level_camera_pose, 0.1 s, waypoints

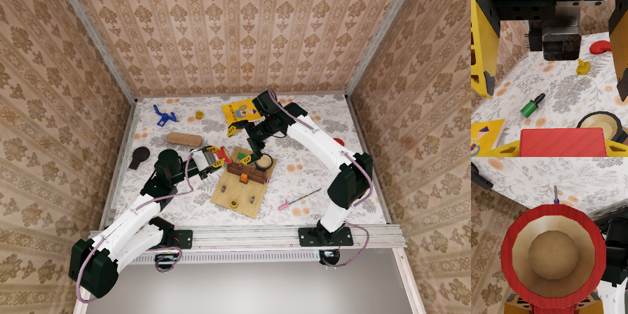R -13 698 431, -75 64 -13, 45 35 -83, 92. L -73 696 397, 86 13 50, 44 34 -83, 29. Camera 958, -2 87 49, 100 3 0
R497675358425564487545535417092 L482674349586513550544534417029

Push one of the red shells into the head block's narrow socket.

R497674358425565488544535418093 L481672350585511551545534417000
